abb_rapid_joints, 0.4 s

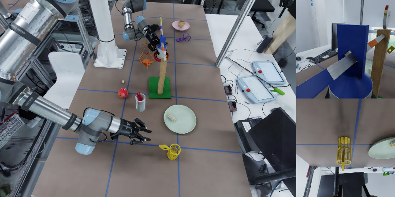R joints 63 -124 88 12 86 -130, 401 -832 235, 84 -1 -54, 1 100 0, 40. L joints -18 -141 -78 -160 -69 -21, 458 -184 255, 60 -73 -34, -77 -63 0, 65. Camera 406 -1129 996, -2 57 -82, 100 7 2
T_ROB_R: MoveAbsJ [63.2,-123.8,88.3,12.1,86.4,-130.1], vmax, fine, tool0;
T_ROB_R: g_MoveTo 39.6;
T_ROB_L: MoveAbsJ [-17.6,-141.2,-77.6,-159.7,-68.6,-21.1], vmax, fine, tool0;
T_ROB_L: g_MoveTo 64.9;

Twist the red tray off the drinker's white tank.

T_ROB_R: MoveAbsJ [64.2,-124.4,90.4,10.2,88.5,-127.0], vmax, fine, tool0;
T_ROB_R: g_MoveTo 79.8;
T_ROB_L: MoveAbsJ [-18.9,-127.4,-90.4,-160.4,-69.9,-21.5], vmax, fine, tool0;
T_ROB_L: g_MoveTo 24.6;
